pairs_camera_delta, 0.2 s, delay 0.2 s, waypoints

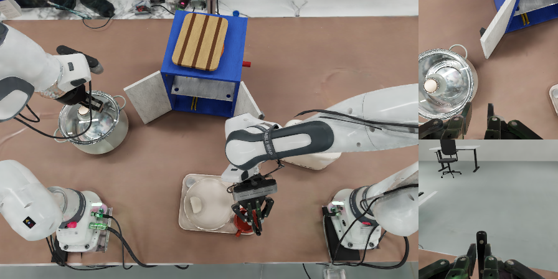R 146 273 773, 18 97 14, -98 19 -7, 13. L -341 -96 746, 7 20 98, 91 38 -15, 22. Camera 1036, 0 -35 -94

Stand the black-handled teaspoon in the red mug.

R: position x=+0 y=+4 z=+8 rotation rx=-0.6 ry=+0.1 rz=+0.0 grip=-13 | L: position x=+1 y=-2 z=+1 rotation rx=+0.0 ry=+0.0 rz=+0.2 grip=-1
